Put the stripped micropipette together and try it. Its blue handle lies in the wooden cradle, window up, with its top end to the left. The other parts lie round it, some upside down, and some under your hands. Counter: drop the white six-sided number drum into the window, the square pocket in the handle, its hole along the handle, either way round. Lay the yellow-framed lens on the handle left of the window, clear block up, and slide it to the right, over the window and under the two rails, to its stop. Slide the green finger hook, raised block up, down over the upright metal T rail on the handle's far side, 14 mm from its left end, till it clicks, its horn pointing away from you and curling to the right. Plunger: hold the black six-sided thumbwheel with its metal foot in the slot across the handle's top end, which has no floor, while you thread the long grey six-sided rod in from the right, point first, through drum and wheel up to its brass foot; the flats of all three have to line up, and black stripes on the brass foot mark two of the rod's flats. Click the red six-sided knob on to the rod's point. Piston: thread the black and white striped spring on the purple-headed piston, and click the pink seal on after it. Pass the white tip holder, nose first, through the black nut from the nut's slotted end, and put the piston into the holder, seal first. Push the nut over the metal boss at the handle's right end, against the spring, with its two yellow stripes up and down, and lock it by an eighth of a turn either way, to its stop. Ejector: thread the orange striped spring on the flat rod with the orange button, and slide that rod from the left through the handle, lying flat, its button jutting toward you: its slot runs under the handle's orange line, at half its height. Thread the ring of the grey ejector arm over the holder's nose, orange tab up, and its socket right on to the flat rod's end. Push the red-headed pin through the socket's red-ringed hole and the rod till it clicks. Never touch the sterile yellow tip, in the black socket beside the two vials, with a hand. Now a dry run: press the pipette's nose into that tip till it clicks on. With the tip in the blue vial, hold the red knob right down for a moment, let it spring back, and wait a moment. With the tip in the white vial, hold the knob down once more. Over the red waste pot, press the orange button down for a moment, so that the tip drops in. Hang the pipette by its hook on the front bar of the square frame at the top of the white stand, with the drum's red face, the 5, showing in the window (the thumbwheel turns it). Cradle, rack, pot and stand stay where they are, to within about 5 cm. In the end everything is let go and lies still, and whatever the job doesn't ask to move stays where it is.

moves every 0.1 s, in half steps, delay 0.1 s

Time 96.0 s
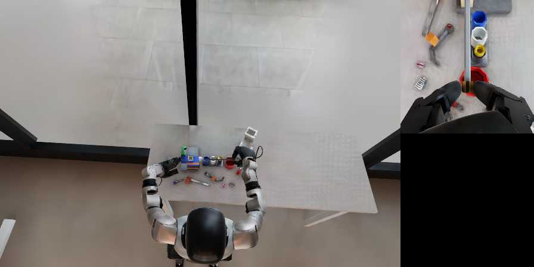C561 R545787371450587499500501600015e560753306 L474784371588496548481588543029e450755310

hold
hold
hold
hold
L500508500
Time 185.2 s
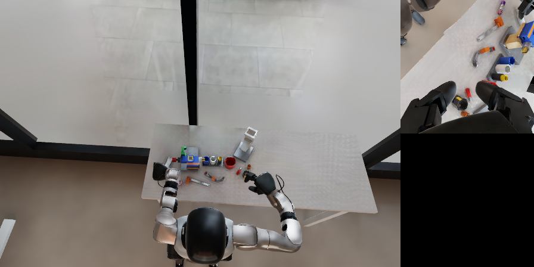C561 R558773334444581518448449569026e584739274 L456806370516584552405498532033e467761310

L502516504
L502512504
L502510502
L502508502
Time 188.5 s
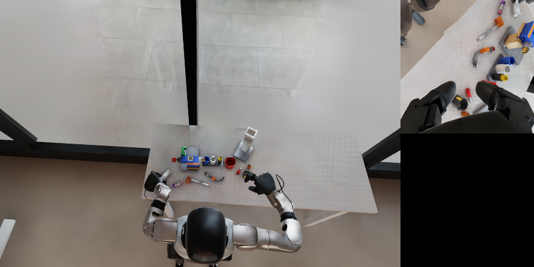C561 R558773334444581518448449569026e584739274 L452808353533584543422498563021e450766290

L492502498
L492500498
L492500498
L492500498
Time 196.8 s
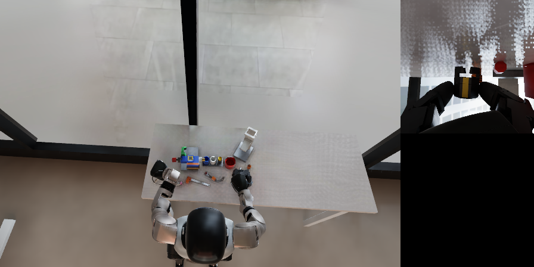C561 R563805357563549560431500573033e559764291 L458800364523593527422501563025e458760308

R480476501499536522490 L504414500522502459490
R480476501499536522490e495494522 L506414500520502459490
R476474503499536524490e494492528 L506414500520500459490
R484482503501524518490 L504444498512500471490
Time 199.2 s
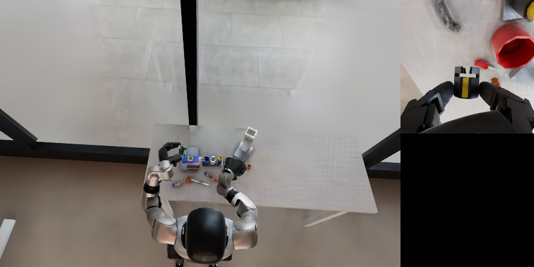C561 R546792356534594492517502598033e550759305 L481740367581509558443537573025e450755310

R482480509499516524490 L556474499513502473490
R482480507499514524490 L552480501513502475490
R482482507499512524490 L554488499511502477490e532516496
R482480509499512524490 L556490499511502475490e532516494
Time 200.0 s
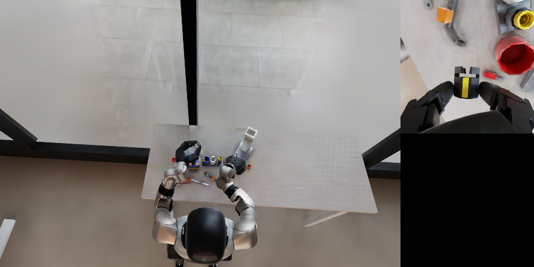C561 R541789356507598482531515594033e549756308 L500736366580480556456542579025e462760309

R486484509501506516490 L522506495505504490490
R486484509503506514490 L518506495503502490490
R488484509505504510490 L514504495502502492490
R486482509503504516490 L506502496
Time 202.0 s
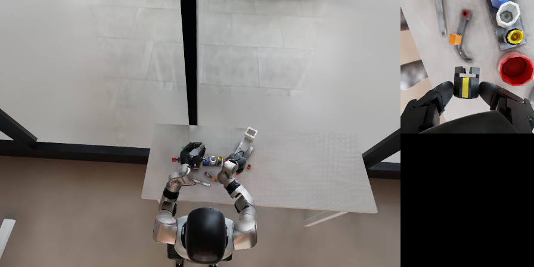C561 R537785357480596480536526590033e549755310 L503737365580474554459543581025e465763307

R474488495490512545490
R474488497490510545490
R474488497491508547490
R472486498491506549490
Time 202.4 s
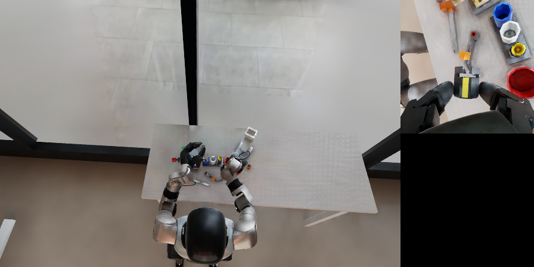C561 R534782357456587478535539585033e549754310 L503737365580474554459543581025e465763307

R470486496491504547490
R472488494491504547490
R472490494493502548490
R472490494493502548490 Le512502499
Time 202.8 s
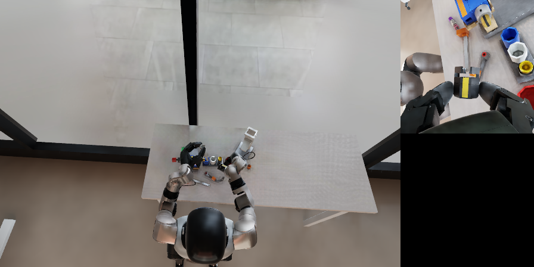C561 R529779357431569477525552582033e549754310 L503737365580474554459543581025e466763307

R472488496495500548490 Le514502499
R474488495495498548490
R474488495497498548490
R474488495497496548490
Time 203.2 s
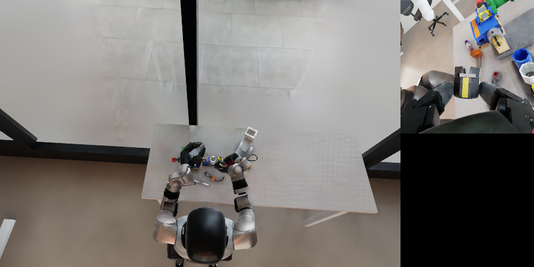C561 R526776357416550477512558580033e548756309 L503737365580473554459543581025e467763306

R472488494497496548490
R474488493499494548490
R472486494499494548490
R474486495501492548490
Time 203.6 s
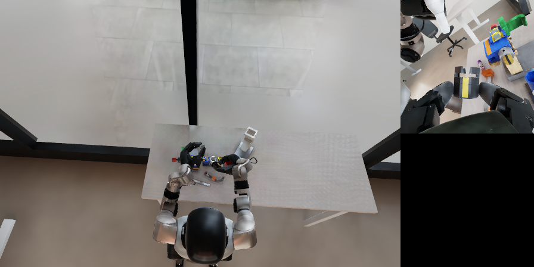C561 R523774357406525476495560580033e547757308 L503737365580474554459543581025e467763306

R472486496503492548490
R474486493503490548490
R474486493505490548490
R482490495502492534490 Le514502499
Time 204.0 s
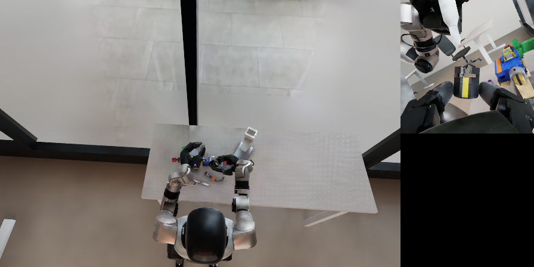C561 R520772357404500473477556580033e546757308 L503737365580474554459543581025e467763306

R480488495504492530490 Le514502499
R480486497506492530490
R480484497506492532490
R480484497508492532490
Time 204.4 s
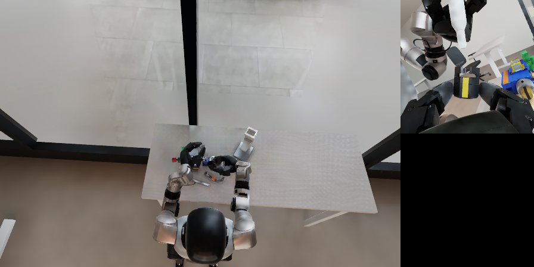C561 R517771356406483469465549580033e545757308 L503737366580474554459543581025e469764306

R480484497508492532490
R480482497508492534490
R486484499505494524490
R490488499503496516490
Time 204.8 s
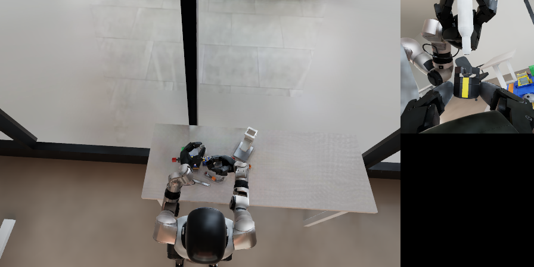C561 R515770356411470466456541580033e544756309 L503737366580474554459543581025e469764306

R494490498502496508490
R494492498502496506490
R494492498502498506490
R496492498502498506490
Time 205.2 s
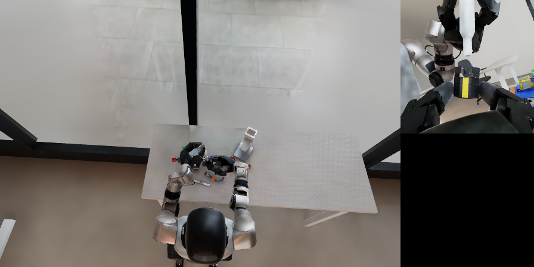C561 R515770356412468466454540580033e544756310 L503737366580474554459543581025e469764306

R496492498
R498498498
hold
hold
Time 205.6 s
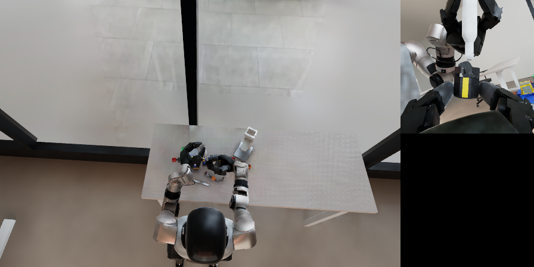C561 R515769356413466465453538580033e544756310 L503737366580474554459543581025e469764306

hold
hold
L504508500498500500490
L508514498494502498490
L510524493
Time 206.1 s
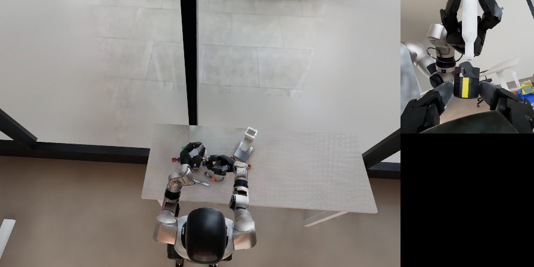C561 R515769356413466465453538580033e544756310 L503738365580474554459543580025e469764306

L512528491
L512532491
L513528489
L511526489
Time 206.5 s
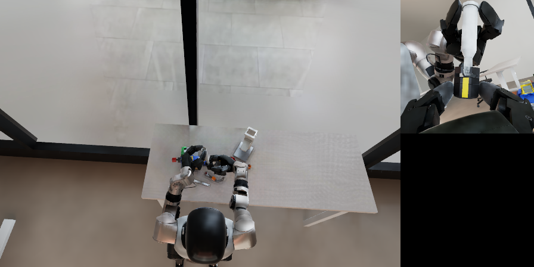C561 R515769356413466465453538580033e544756310 L505744364580475555460546579025e469766302

L511522489
L511524489
L513526489
L513528489
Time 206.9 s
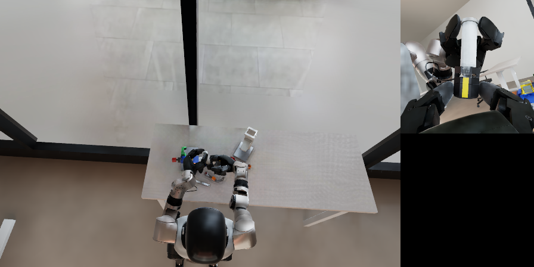C561 R515769356413466465453538580033e544756310 L506749362580475555460545580025e469768298

L513528489
L510520493
L508512496
L506508496
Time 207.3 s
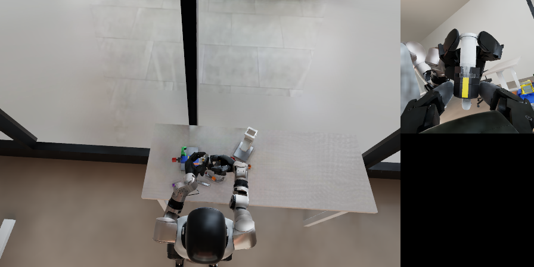C561 R515769356413466465453538580033e544756310 L508753361580475554460545580025e469769295

L506510496
L506510496
L506510496
L506510496
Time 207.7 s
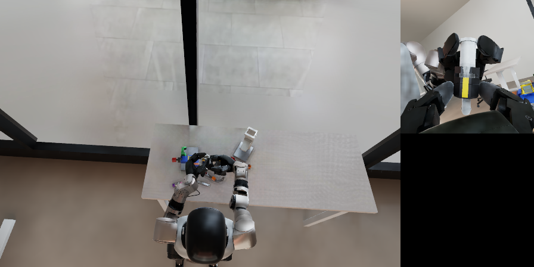C561 R515769356413466465453538580033e544756310 L508754360580475554460545580025e469770294

L506512496
L506512496
Re500502498 L506508496e500502492
L506510496
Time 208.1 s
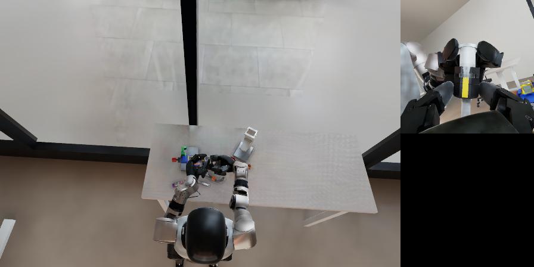C561 R515769356413466465453538580033e544756310 L509756359580475554460545580025e469770292

L506514494
L506514496
L504508498
hold
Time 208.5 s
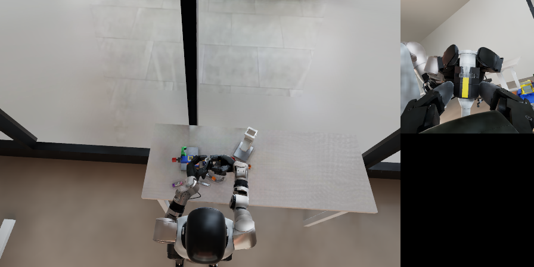C561 R515769356413466465453538580033e544756310 L510758359580475554460545580025e469770291

hold
hold
hold
L502502498500500500515
L502500498500500500515
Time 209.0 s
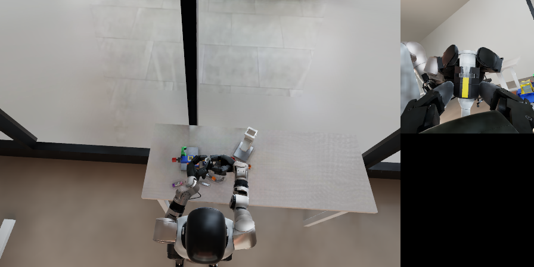C561 R515769356413466465453538580033e544756310 L510758359580474554460545580025e469770291

L500500500500500500510
L500500500500500500507
L500500500500500500506
L500498500502500500505
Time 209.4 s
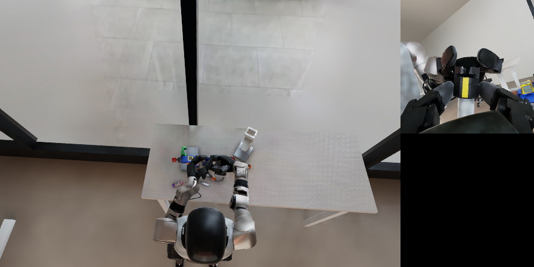C561 R515769356413466465453538580033e544756310 L510758359580475554460545580028e469770291

L500500500502500500505
L494500496502500500505
L488504493500500500505
L481504487500500500505
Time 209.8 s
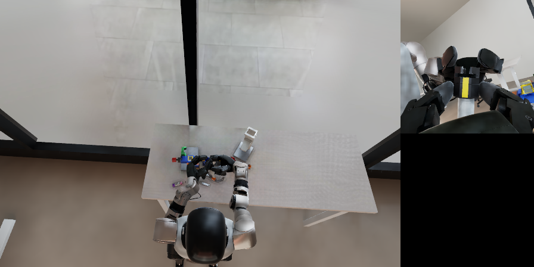C561 R515769356413466465453538580033e544756310 L509759358580475555460545580028e468771290

L475504483500502500505
L471508484503504514500
L469510486506508528500
L469516490506510538500
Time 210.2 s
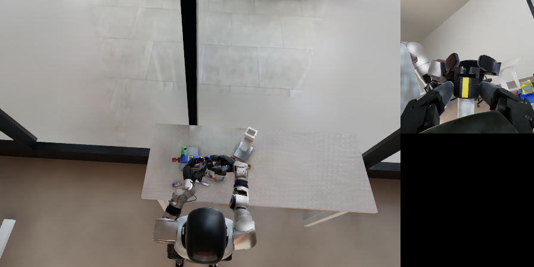C561 R515769356413466465453538580033e544756310 L505760356582478553458542581029e465771288

L465526492504510540500
L464532494502510540500
L462534494502510542500
L458540494502510542500
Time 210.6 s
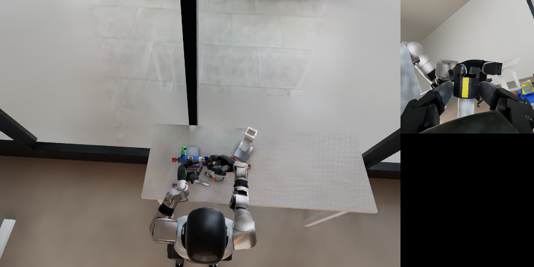C561 R515769356413466465453538580033e544756310 L498766354589501546455528585029e455768288

L456542494500510542500
L452544495500510542500
L450548493498508542500
L446550493498508542500
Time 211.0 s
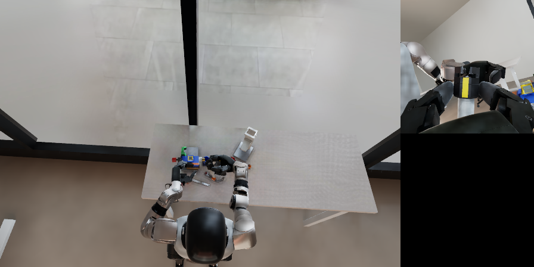C561 R515769356413466465453538580033e544756310 L492773353589521540456518588029e448765288

L446550493498508542500
L442550493498508542500
L439550491500508542500
L437550491498508542500
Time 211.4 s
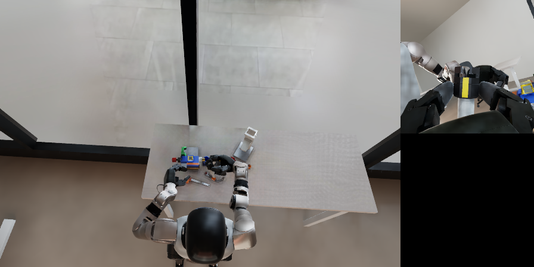C561 R515769356413466465453538580033e544756310 L484782350584543533459510591029e441761287

L437550491498510542500
L437550489498508544500
L439548489498508542500
L456532494500504530500
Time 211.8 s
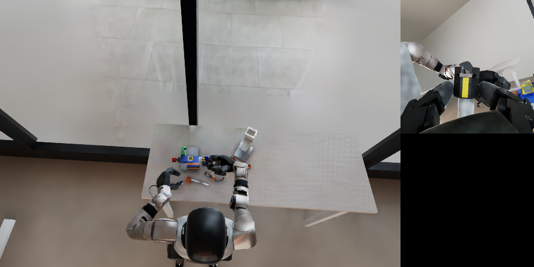C561 R515769356413466465453538580033e544756310 L475792347573563526465503594029e437757286

L462528496499502526500
L464524498499502526500
L462524498499502526500
L466518500499502522500
